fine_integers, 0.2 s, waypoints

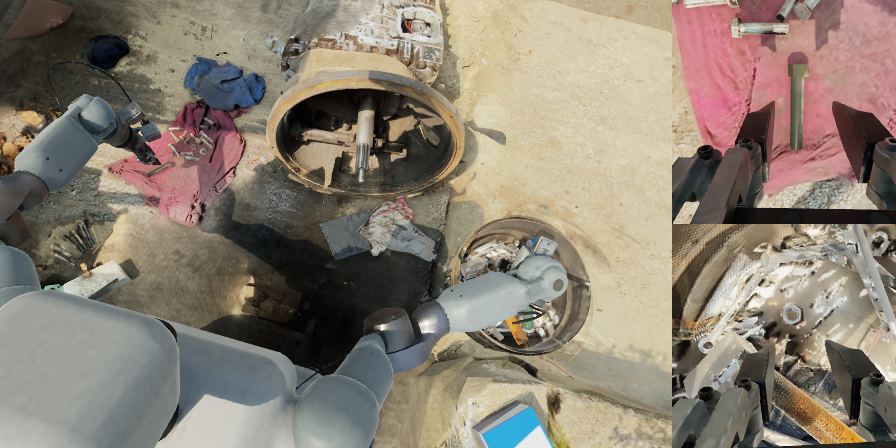R 441 -598 115, 23 -6 -97, -20 -98 1, 35. L 491 467 97, 7 -11 -99, -64 -77 4, 38. Camera 138 -189 1389, 23 6 -97, 27 -96 0
44060,-59848,11530,30653,-3101,3674,3514,49070,46688,9713,28774,-10371,1653,3783

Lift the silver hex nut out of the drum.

44440,-59541,11386,30685,-3391,3782,3474,49125,46653,9705,28799,-10350,1649,3772
